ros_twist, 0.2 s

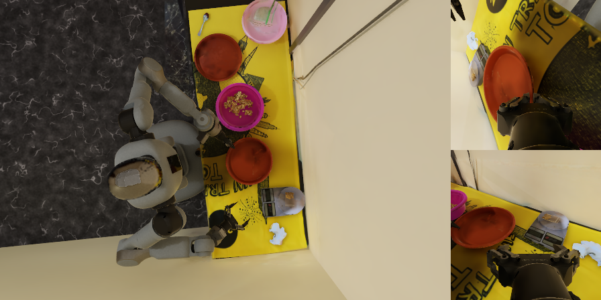R 299 -342 130, 78 22 -59, 29 -96 3, 102. L 347 -26 43, 32 -59 -74, -42 61 -67, 9. Camera 324 30 1994, -1 -3 -100, 95 -32 0

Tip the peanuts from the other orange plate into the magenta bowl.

right_twist: {linear: {x: 0.000, y: 0.000, z: 0.000}, angular: {x: 0.00, y: 0.00, z: 0.00}}
right_gripper: {position: 0.102}
left_twist: {linear: {x: 0.003, y: -0.006, z: -0.061}, angular: {x: 0.00, y: 0.01, z: 0.00}}
left_gripper: {position: 0.000}
